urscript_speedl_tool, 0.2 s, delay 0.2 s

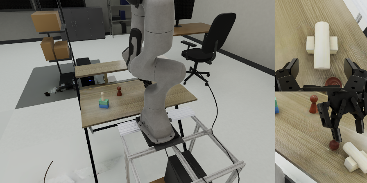R 104 588 889, 54 84 -3, -6 1 -100, 66. Camera 663, 0 57 82, 100 0 0

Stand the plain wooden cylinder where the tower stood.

speedl(in_tool([-0.019, 0.000, 0.063, 0.03, -0.01, 0.01]), a=5)
rq_move(58)
